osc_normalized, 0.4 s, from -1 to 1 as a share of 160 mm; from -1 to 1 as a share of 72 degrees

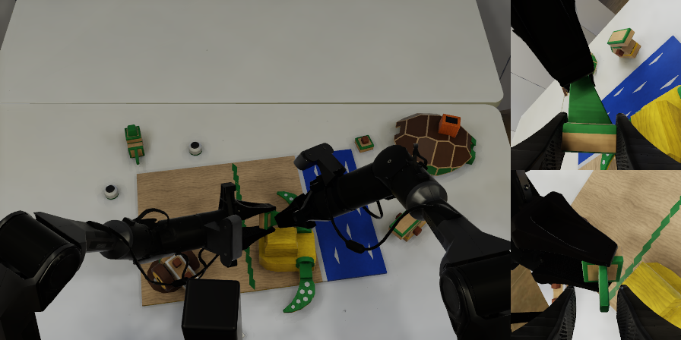R 308 -56 177, 3 73 -69, 68 -52 -52, 25. L 316 -21 150, 40 -88 -27, -61 -4 -79, 31. Camera -239 -34 1082, 58 3 -82, 6 -100 0

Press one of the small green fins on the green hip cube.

[0.011, 0.039, -0.043, 0.000, 0.000, 0.000, 0.50, 0.000, 0.000, 0.002, 0.000, 0.000, 0.000, 1.00]
